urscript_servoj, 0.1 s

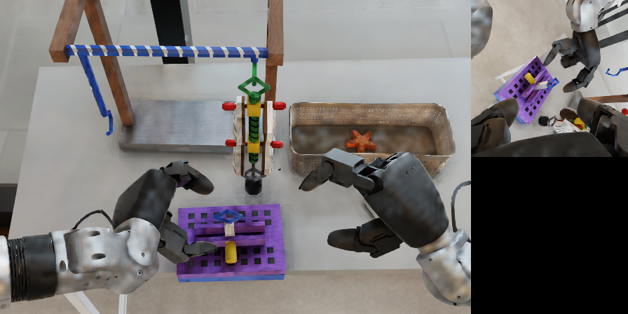R joints -53 -75 86 -11 9 -24 -52, 272 -66 183, 1 83 -56, 49 49 72, 61, tips -25 62 126, -23 132 118, -53 60 57. L joints -63 62 -88 -24 -73 26 60, 303 68 97, 15 -70 -70, 99 14 7, 69, tips 7 42 129, 7 122 134, 42 40 58. Camera -3 -1 702, 55 5 -83, 6 -100 -2
servoj([-0.9293, -1.3067, 1.5030, -0.1938, 0.1485, -0.4171, -0.9114]) # right
rq_move(92) # right
set_thumb([-0.025, 0.062, 0.126]) # right
set_index([-0.023, 0.132, 0.118]) # right
set_middle([-0.053, 0.060, 0.057]) # right
servoj([-1.1044, 1.0789, -1.5321, -0.4257, -1.2670, 0.4562, 1.0519]) # left
rq_move(69) # left
set_thumb([0.007, 0.042, 0.129]) # left
set_index([0.007, 0.122, 0.134]) # left
set_middle([0.042, 0.040, 0.058]) # left

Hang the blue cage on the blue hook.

rq_move(76) # right
set_thumb([-0.024, 0.062, 0.126]) # right
set_index([-0.023, 0.131, 0.118]) # right
set_middle([-0.053, 0.060, 0.056]) # right
servoj([-1.0926, 1.0764, -1.5367, -0.4293, -1.2651, 0.4530, 1.0565]) # left
rq_move(52) # left
